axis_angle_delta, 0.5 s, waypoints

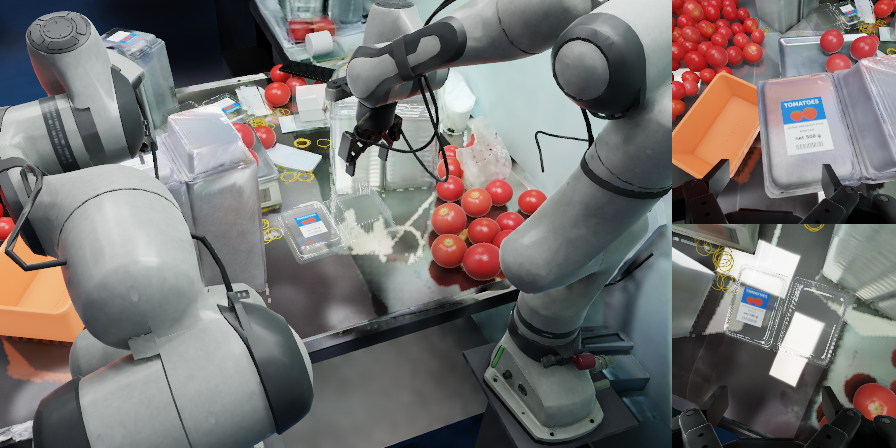R 424 -122 222, 4 10 -99, 38 -92 -8, 88. L 353 350 390, 49 0 -87, -1 -100 -1, 88. Camera -538 251 1007, 70 -22 -68, -31 -95 0

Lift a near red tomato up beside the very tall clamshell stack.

right position: -9.9 -14.7 -9.8; rotation: -0.70 0.68 -0.24 8.6
left gripper: 8.8
